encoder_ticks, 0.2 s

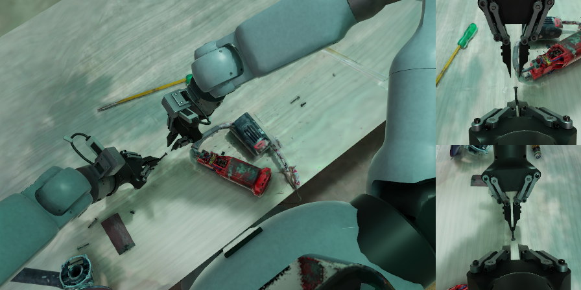R joints -136 -51 79 111 69 -23 -24, 371 -11 106, 0 50 -86, 100 0 -1, 14. L joints 132 50 -64 -111 -69 7 14, 368 35 81, 2 -57 -82, -100 -3 0, 5. Camera 143 17 1011, 18 -13 -98, -60 -80 0
495,1472,2948,3310,2828,1785,1779,14,3551,2612,1320,782,1265,2132,2212,5

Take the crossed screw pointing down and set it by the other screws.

487,1458,2955,3305,2836,1779,1790,13,3557,2625,1315,795,1274,2120,2222,0
